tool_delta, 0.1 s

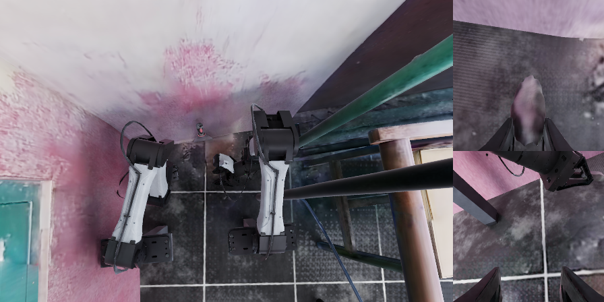R -10 939 48, -83 49 -26, -4 43 90, 45. L -230 1061 104, -15 82 55, 97 1 24, 23. Camera 1132, 3 99 16, 100 -3 0

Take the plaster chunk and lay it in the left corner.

R500500500500500500501 L519466525530525469498
